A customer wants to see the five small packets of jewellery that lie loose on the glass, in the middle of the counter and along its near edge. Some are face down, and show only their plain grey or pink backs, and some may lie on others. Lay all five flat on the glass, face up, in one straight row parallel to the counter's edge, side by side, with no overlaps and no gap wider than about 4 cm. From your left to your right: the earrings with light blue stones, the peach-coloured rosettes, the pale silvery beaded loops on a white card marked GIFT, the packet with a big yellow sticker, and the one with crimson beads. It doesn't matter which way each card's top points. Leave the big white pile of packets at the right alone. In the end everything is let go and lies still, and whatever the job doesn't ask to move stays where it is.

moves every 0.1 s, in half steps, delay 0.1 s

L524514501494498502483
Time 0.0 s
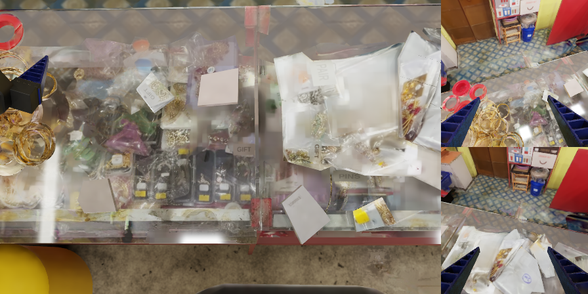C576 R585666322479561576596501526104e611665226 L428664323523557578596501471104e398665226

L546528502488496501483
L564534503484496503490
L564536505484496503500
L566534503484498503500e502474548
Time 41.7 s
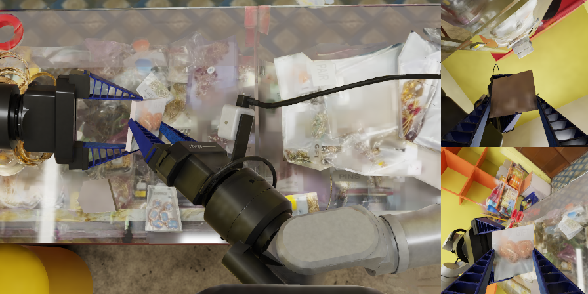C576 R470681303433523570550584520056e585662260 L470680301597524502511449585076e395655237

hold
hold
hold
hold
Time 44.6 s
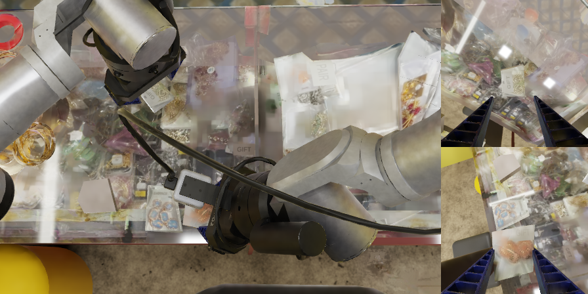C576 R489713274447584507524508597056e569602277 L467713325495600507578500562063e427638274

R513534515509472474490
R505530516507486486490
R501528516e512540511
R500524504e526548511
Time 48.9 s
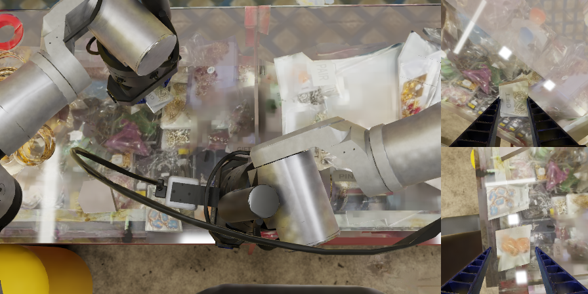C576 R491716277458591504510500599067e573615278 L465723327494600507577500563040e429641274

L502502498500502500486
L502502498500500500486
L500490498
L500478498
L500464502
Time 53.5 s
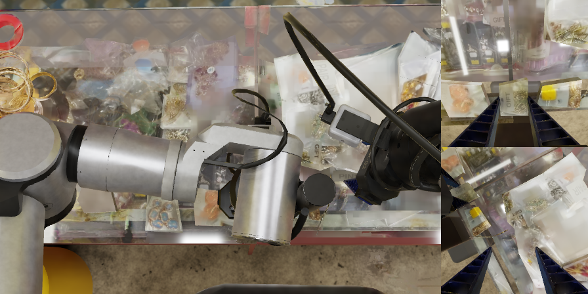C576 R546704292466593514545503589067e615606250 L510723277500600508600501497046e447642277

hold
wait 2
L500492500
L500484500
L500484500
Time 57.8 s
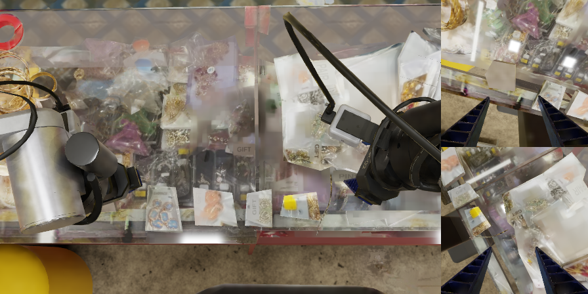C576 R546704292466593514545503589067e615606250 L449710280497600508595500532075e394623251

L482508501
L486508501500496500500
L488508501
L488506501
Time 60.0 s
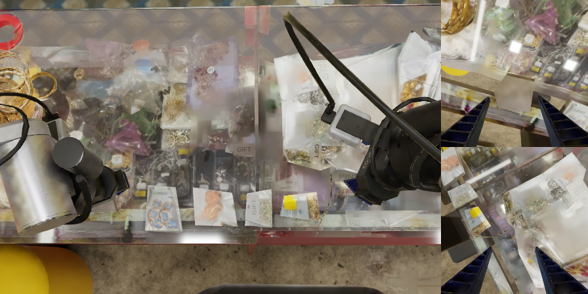C576 R546704292466593514545503589067e615606250 L443722280497600508594500535075e392626248

L500504500500498500463
L500500500500498500476
L500500500500498500485
L500500500500500500485
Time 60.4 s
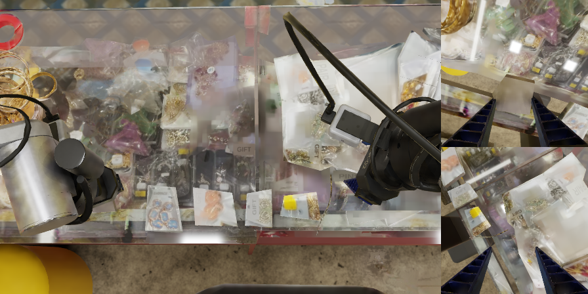C576 R546704292466593514545502589067e615606250 L443723280497600508593500536053e392627248

L500500500500500500485
L500488500
L500478500
L500462500
L500454500
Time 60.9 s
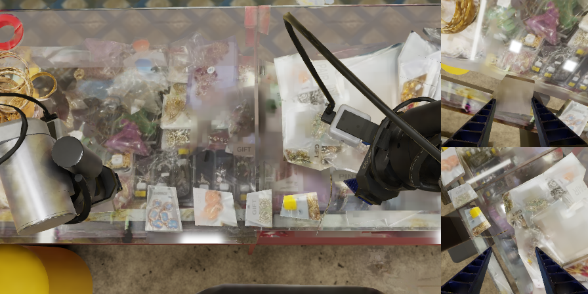C576 R546704292466593514545502589067e615606250 L443720280497600508593500537053e391626248

L500470502
L502490502
L500498500
hold
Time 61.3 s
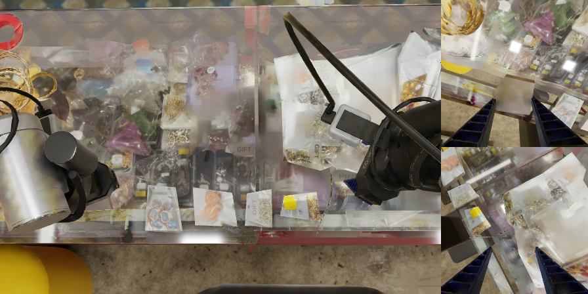C576 R546704292466593514545502589067e615606250 L443716280497600508593500537053e391622247

L514476503498498490490
L528454505495496480490
L539448516495494470490
L545452518496494466490
L547456518494492464490
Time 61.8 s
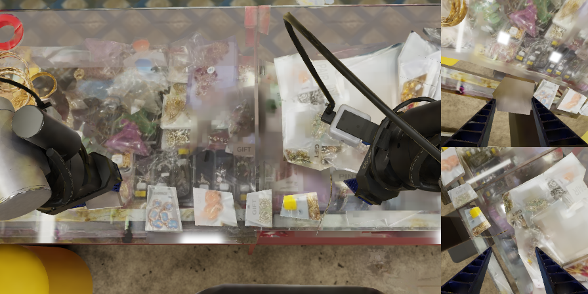C576 R546704292466593514545503589067e615606250 L450707280514599504591486539053e389619244

L549460516494492462490
R496482502499498516510 L549462516494492464490
R490462502499498532510 L551462516492492464490
R490454508498502536506 L553462518492492462490
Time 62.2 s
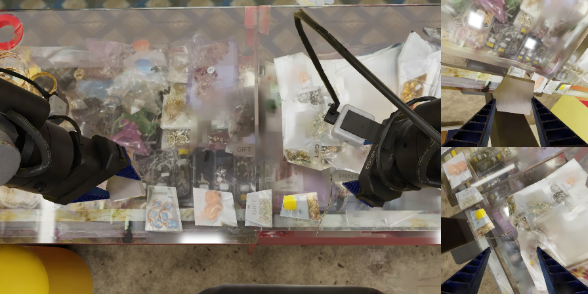C576 R545702292459590513543507590074e617606247 L461699283540592499582464544053e388617241

R484454505498502536500 L553464516492490462490
R482456507498502536500 L553464514492490464490
R480458507498500536500 L553464514492492464490
R478460507498500536500 L553466516494492462490e500544500
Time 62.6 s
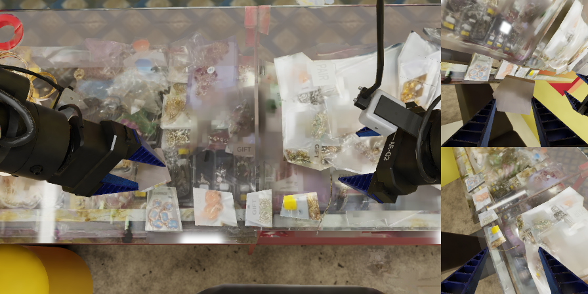C576 R541692292436576511539520590077e621606239 L473691285564577497567446551053e387621241

R478460507498502536500 L553468516492492462490e502550500
R476462507498502536500 L555466515492492462490
R476464505496500536500 L555466517492492462490
R474464505496498536500e515586483 L555466515492492462490
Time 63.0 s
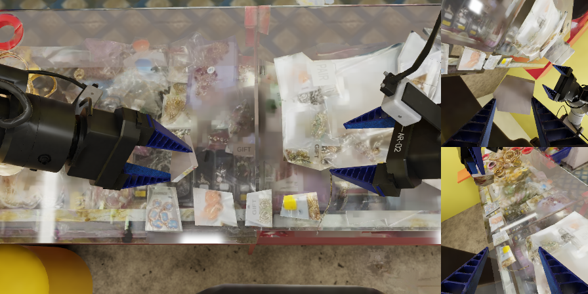C576 R536684293418557510532530590077e623611236 L485684288583556496547433558053e388630242

R470458507498500538500 L555468515492492464490
R470458509498502540500 L555468515492492464490
R470462507498500538500 L555466515492492462490
R484480505499500522500 L532482509495496478490
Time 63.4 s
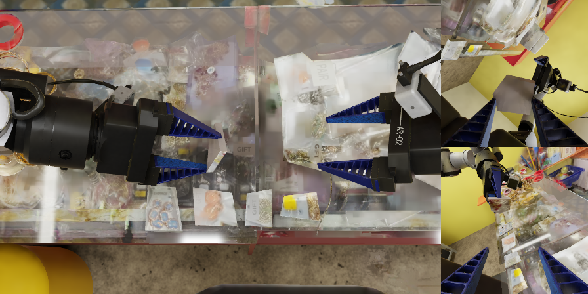C576 R529676293406534508521539589077e624628234 L497677290595531498525427564053e392642242

R484482505499500520500 L528486509495496482490
R478480505499500522500e484568491 L534480510495496476490
R478482503499500522500 L536480508495496476490e526554495
R488486503501500514500 L518490507497496488490
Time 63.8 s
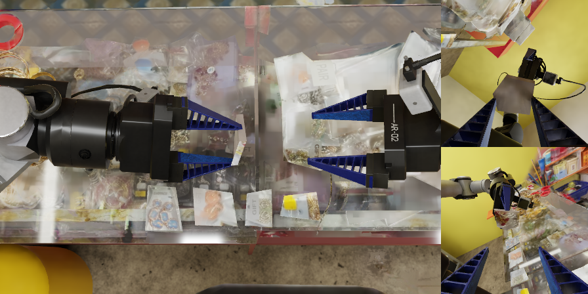C576 R525672294402519507514543589077e622642232 L504673292599515500511426567053e396651243

R490492504499500512500 L514490505496498490490
R486492501499500512500e480552491 L518490505497498488490
R486494501499500512500e476556489 L518492503499498488490
R490492504500502510500 L514494503498498490490
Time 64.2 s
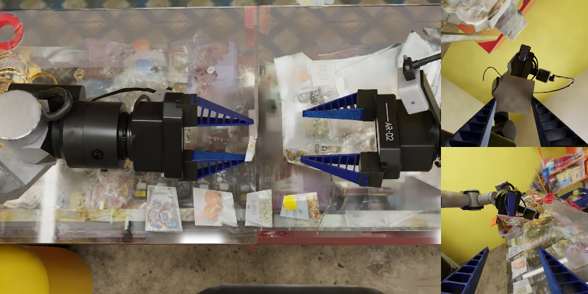C576 R522670294401510506510544589077e619650231 L508671292600506501504427568053e399657242

R492496504500502508500 L510494504498498492490
R492496502500500506500e480536495 L508494504498498494490
R492496502500500506500e476542493 L508494504498498494490
R494494504500500508500 L510494504498498494490
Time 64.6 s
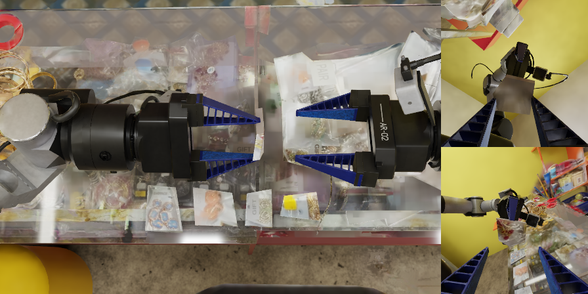C576 R520670294400505507508545589077e616656230 L510670293600501502499428569053e401660242

R494496502500500508500 L510496504498498494490
R496496500 L506496504
Re484524495 L500498502
Re484522495
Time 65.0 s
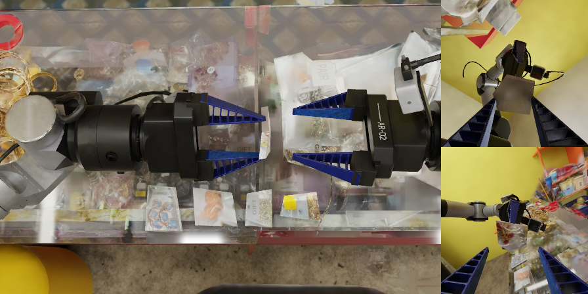C576 R520669295400502507507546589077e613660230 L512669293600498502497429570053e402661242

R498496502
hold
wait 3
R484500499
R472500501
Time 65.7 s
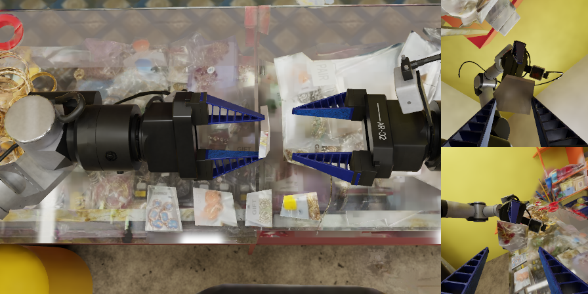C576 R519669295400501507507546589077e611663229 L512669293600498503496429570053e402661242

R472498497
R476500497e474530499
R478500499e468536497
R484496501
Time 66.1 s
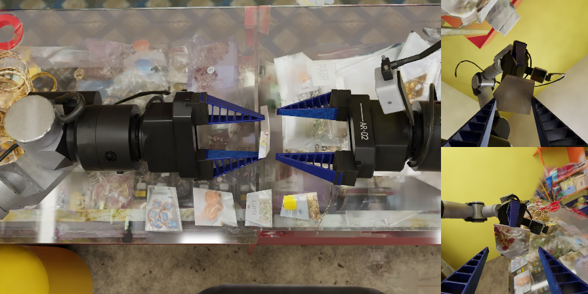C576 R514669295400502507507546589077e608666230 L512669293600498503496429570053e402661242

R488498499
R492500500
R490500498e484516497
R490500500e480520497
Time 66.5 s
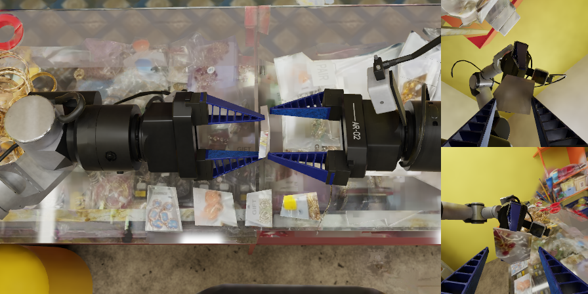C576 R512669295400501507507546589077e606669230 L512669293600498503496429570053e402661242

R490498500
R490500502
R492500500
R496500498500500500460
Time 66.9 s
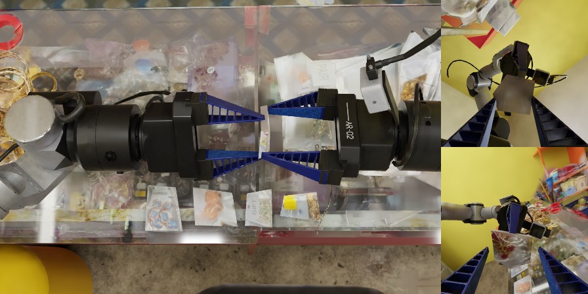C576 R510669295400501507507546589077e603671230 L512669293600498503496429570053e402661242

R498500498500500500460
R498500500500500500474
R500502500500500500485
R500502500500500500486
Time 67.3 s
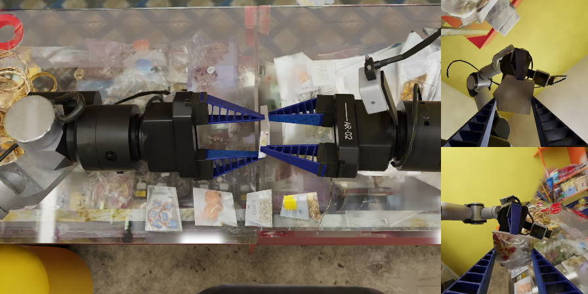C576 R509669295400501507507545589053e603671230 L512669293600498503496429570053e402662242

R500500500500500500486
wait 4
L500500500500500498521
L500500500500500498521
L500502502500500500516
hold
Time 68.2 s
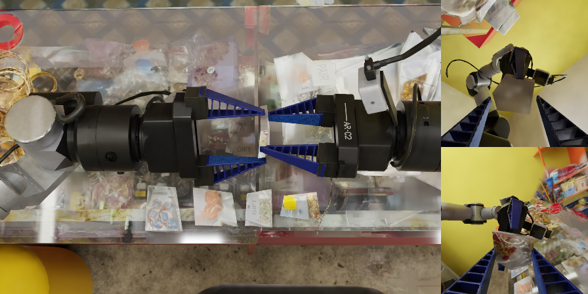C576 R509669295400501507507545589053e603671230 L512669293600497503496428570072e402662242

hold
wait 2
R512482499492506490490 L480502501502500502500
R524464495487512479490 L460504500504502504500
R537466486489516473490 L464506502511506515500
